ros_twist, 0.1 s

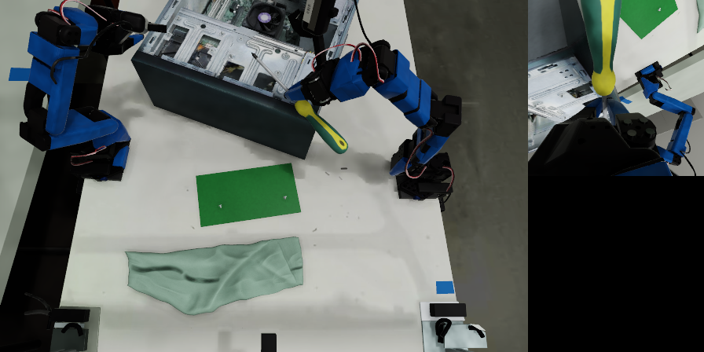R 42 -33 210, 11 68 -73, -84 45 30, 5. L 159 223 220, 65 -36 -67, -69 11 -72, 16. Camera -266 5 678, 34 -2 -94, 5 -100 4

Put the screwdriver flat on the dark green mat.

right_twist: {linear: {x: -0.080, y: 0.022, z: -0.041}, angular: {x: -0.04, y: -0.34, z: 0.65}}
right_gripper: {position: 0.000}
left_twist: {linear: {x: 0.000, y: 0.000, z: 0.000}, angular: {x: 0.00, y: 0.00, z: 0.00}}
left_gripper: {position: 0.017}
